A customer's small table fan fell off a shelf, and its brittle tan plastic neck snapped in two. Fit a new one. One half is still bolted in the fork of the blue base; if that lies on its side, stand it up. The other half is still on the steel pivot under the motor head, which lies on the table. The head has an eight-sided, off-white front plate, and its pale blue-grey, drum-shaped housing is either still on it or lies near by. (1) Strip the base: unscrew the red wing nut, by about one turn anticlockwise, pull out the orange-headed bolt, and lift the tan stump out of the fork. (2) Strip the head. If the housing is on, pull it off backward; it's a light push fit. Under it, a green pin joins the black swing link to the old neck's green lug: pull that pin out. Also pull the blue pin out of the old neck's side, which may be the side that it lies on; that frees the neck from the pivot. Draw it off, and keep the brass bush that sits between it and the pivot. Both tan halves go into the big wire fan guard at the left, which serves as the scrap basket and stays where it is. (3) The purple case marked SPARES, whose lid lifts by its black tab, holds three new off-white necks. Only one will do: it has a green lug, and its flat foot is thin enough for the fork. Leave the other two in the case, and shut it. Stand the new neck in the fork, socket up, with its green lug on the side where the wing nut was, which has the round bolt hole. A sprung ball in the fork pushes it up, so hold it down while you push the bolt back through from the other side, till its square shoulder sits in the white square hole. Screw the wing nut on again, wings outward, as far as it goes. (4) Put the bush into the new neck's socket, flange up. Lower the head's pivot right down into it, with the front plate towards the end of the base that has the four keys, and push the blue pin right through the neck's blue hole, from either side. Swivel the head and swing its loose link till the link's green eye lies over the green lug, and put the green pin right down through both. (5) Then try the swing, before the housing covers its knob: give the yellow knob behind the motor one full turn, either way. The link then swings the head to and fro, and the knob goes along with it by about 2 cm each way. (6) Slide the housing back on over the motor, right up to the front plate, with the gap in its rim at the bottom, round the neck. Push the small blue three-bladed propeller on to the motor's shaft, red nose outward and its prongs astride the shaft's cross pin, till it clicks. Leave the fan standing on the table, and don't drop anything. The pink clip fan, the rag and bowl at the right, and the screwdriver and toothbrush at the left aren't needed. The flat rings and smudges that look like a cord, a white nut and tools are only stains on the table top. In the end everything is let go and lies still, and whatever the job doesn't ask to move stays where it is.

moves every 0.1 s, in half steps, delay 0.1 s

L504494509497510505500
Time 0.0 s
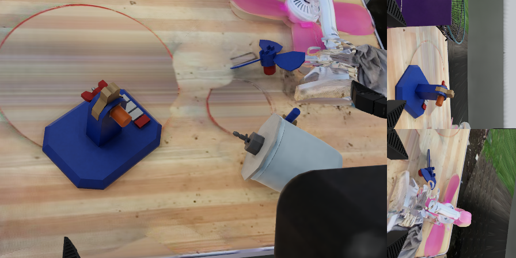C557 R618673394467556576591497542108e632669273 L484678318498525597600501502108e492630178

L510490521495522511500
L517472543493544521500e365508527
L524464559487560530500e324514552
L529454570487570538500
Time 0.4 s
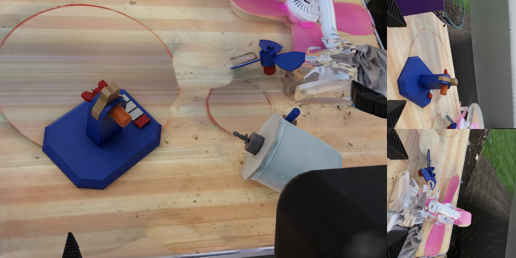C557 R618673394467556576591497542108e632669273 L487677323517532593597509479108e476631183

L526452576489572539500
L522458575490570537500
L516464573490566537500
L512476564490558533500
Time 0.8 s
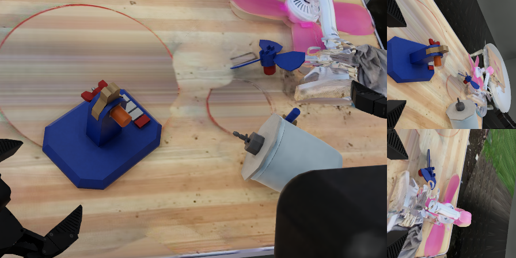C557 R618673394467556576591497542108e632669273 L494671336550550570570525433108e441632208

L509480559491552529500
L510490547491544523490
L505494542493538521489
L504500536491534521479
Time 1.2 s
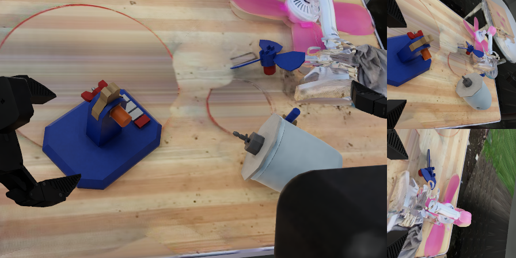C557 R618673394467556576591497542108e632669273 L498667346562564546536529411105e422613241

L500504535491534521483
L504510538491540523470
L509510541488544524477
L515506551488550526470
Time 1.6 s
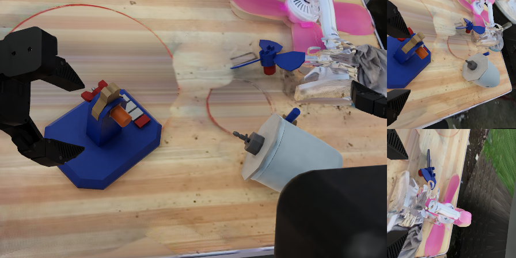C557 R618673394467556576591497542108e632669273 L500666353562575524505526404078e426583270

L518506555487552528479
L517510559487552528483
L517512559488552526491
L516514557491548523495
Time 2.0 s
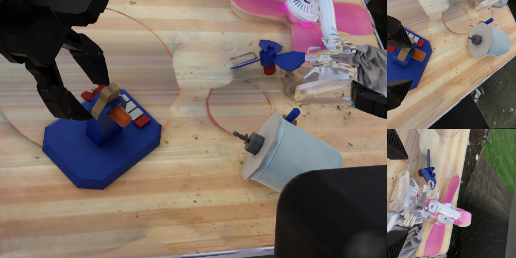C557 R618673394467556576591497542108e632669273 L503667362549587494464514408052e443579297

L515514553491544521500
L513512544492536519500
L514512538494530515500
L508508528498520510500
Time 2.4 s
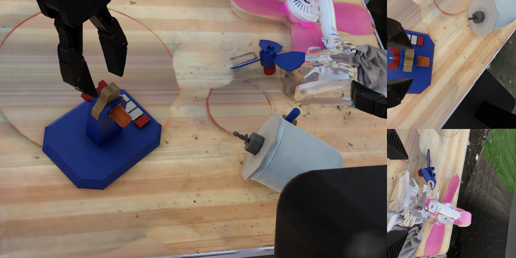C557 R618673394467556576591497542108e632669273 L506669370530592475436500423049e463588315

L506508520499512506500
L502504511
L503502503
hold
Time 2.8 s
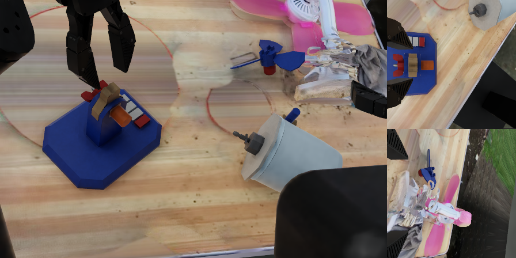C557 R618673394467556576591497542108e632669273 L507670373525593472430496428049e472596320

hold
hold
hold
L503516495
L507530487
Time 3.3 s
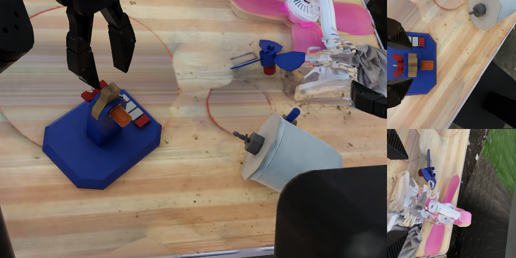C557 R618673394467556576591497542108e632669273 L507671373525593472430497428049e471595320

L506534483
L505530487
L504518493498500502463
L501508496498500502463
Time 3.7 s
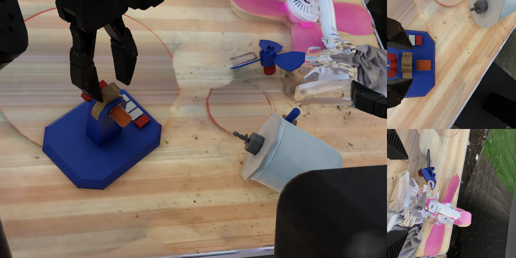C557 R618673394467556576591497542108e632669273 L509676371525593472430497428045e470596319

L500502498500500502471
L500502500500500500487
L500502500500500500487
L500502500500500500487
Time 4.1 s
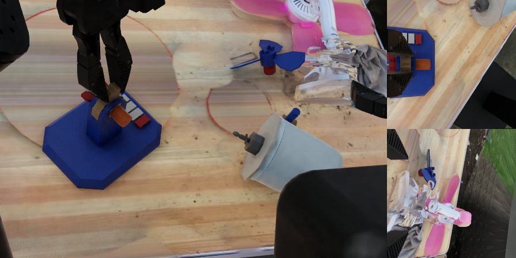C557 R618673394467556576591497542108e632669273 L509677371524593471431496428026e470595319

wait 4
L500496500
L500490500
L506488501500478500490
L510490502500456500490
L514490501500444500490
L515490499498440500490
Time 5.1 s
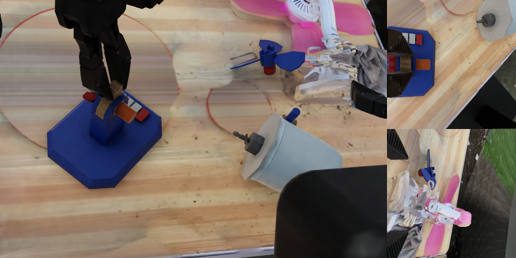C557 R618673394467556576591497542108e632669273 L510676372529593478448496415026e465589316

L515490499498438498490
L515492499500438498490
L517492498500440500490
L519490498498440500490
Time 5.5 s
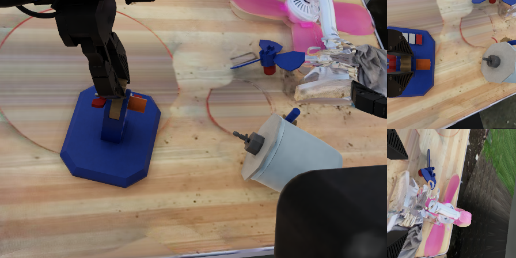C557 R618673394467556576591497542108e632669273 L512676373537593493492496400026e457579310

L519490498500440500490
L518492500500440500490
L521492499500440498490
L522492501500440498490
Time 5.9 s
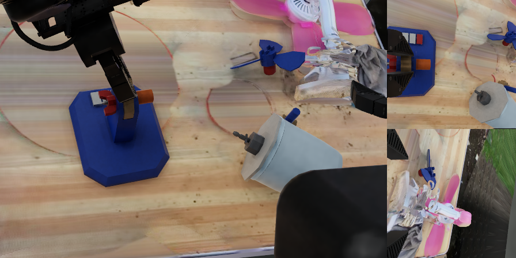C557 R618673394467556576591497542108e632669273 L515676374536593510538496407026e454574306

L520492501500440498490
L522492501500440498490
L522492503500440498490
L524492503500440498490
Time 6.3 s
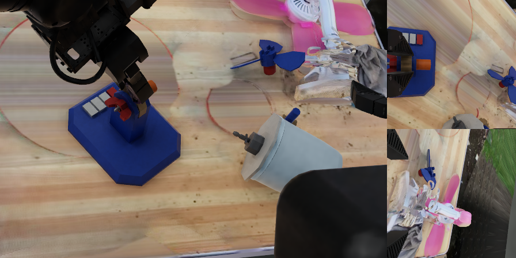C557 R618673394467556576591497542108e632669273 L518676374527593525575496434026e451575304

L521494505501446496490
L519496504501454496490
L515500506503476497490
L512506503
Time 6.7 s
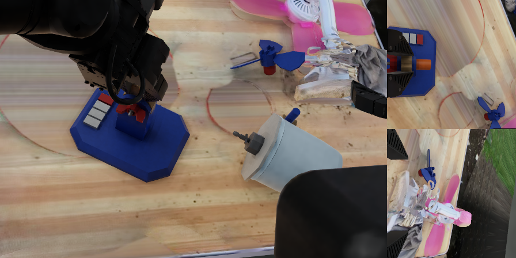C557 R618673394467556576591497542108e632669273 L520677375516593533593496465026e451576304

L506504501500500498521
L504502501498500498521
L504500501498500500518
L502500500500500500508
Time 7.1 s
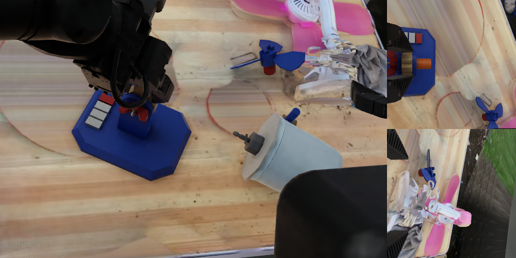C557 R618673394467556576591497542108e632669273 L521677375517593534594496465041e451577305

Le496508499
hold
L504500501
hold
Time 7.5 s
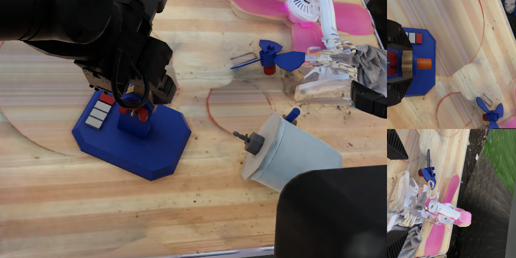C557 R618673394467556576591497542108e632669273 L521677375516593534594496465045e450578305

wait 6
R482496498505490495500 L499486494
R464494496509482488500 L496472489
R427492487517462477500 L490468471512508509500
R399486485526446467500 L486474454527516518500
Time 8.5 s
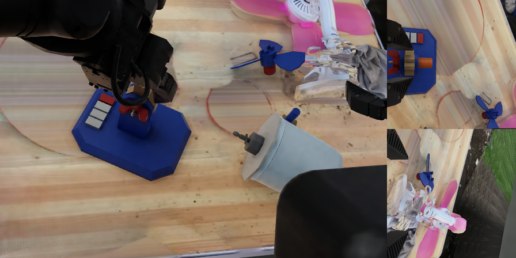C557 R613671394463554576586489550108e635668271 L520674373516592535594498465045e449577303

R380494479527438461500 L488500426543530528500
R374498477528434457500 L487522411555538537500
R374504477530434458500e579456530 L492538402558542542500
R380508479530436460500 L490542409558544544500
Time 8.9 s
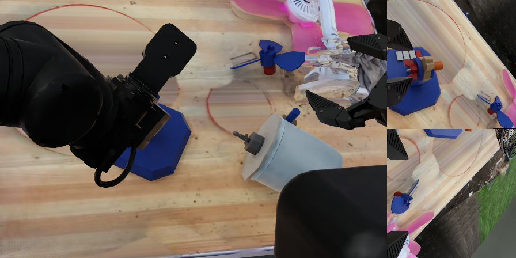C557 R588667391445551567550456574108e647663269 L516673363505576565580536452045e442579297

R395512484524444465483 L484546427555542545500
R409510487524450468483 L477550439555542545500
R422510490520458474465 L481548467557542546495
R430512492517462477473 L483548486557540548495
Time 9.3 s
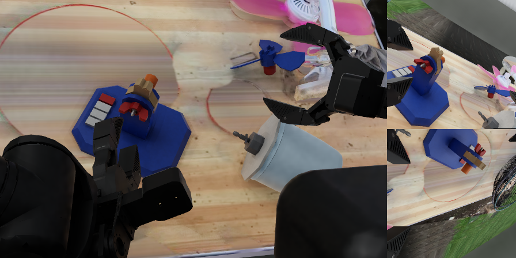C557 R568669387435554553507434575093e656655280 L514678353511540591546579460045e442591301

R432510493517464477463 L501534531557538546495e526576529
R432512493517464477474 L517524561556536543500e526570520
R418516492522456474473 L516512563542526530500
R408522491526450469483 L514508546530518521500
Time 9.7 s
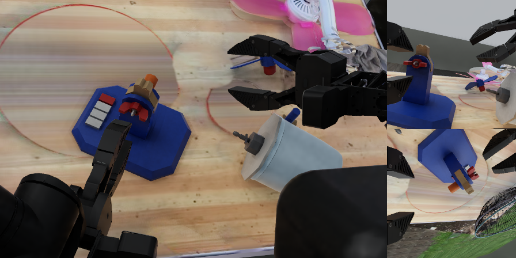C557 R553672385431559542476427564054e655652293 L516682360530507595511599489041e448604307

R399526491528446467489 L505504524514508511500e494524492
R391528492528444465500 L501504506e472524477
R417522495522458474500 L496500499
R441510497516472483500
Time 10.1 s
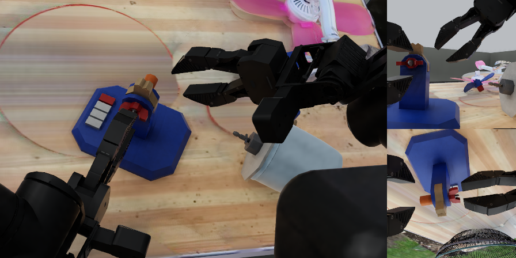C557 R534678383433568528441427534040e646649309 L517683365535500594503600498040e448608307

R473506500506488491500 Le485510486
R488500499 Le485510486
hold
hold
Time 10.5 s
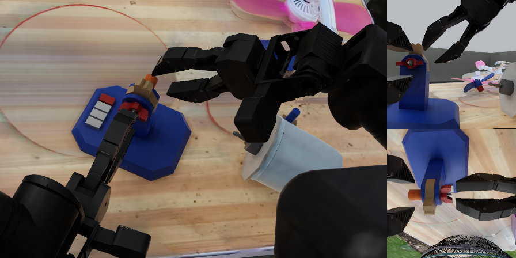C557 R529679382434571526434429526040e640648315 L517683365535500594504600498040e446609305

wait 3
R487514503 L505500513500500498500
R472526508 L510498527501500494500
R468530507 L511498531e495518493
R472526508 L510500527e491520488
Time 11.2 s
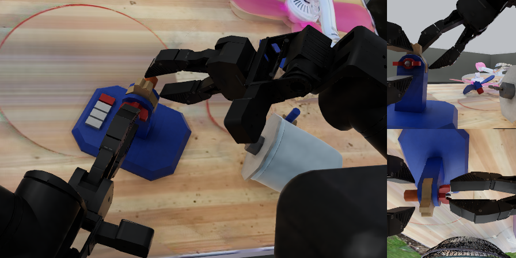C557 R526683383434571526434429526040e638649315 L519683368535499594506600498040e446610305

R485516505500498502469 L501500515500498500468
R494504501500498502469 L501498506502498500468
R500498502500500500476 L498500502500500500475
R500500500500500500490 L500502500500500500490
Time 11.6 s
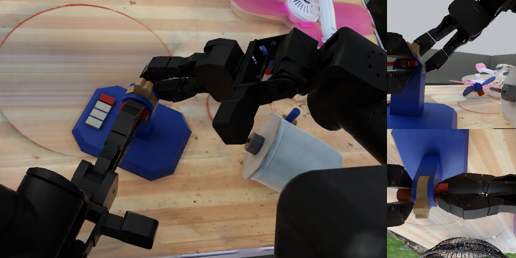C557 R523685384434570525434429526021e635649316 L520683370535499594506600499019e445612304

R500500500500500500489 L498500502500500500490
R500498500500500500490 L498500502500500500490
L500500500492500480490
L498500500485500460490
